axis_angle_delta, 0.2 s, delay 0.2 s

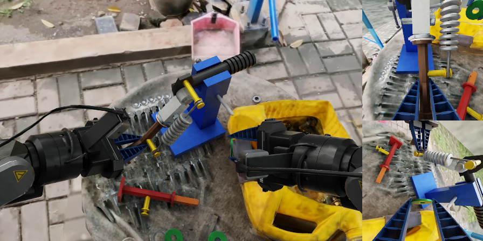R 444 -142 153, 41 63 -66, 79 11 60, 37. L 474 42 82, 46 -76 -45, -85 -52 1, 16. Camera 94 1 849, 50 -5 -87, 3 -100 7

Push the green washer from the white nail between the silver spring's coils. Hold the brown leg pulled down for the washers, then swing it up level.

right position: -1.5 3.0 -1.4; rotation: -0.25 -0.64 0.73 43.9; gripper: 2.5
left position: 0.7 -1.3 -1.3; rotation: -0.91 -0.42 0.03 7.5; gripper: 0.0
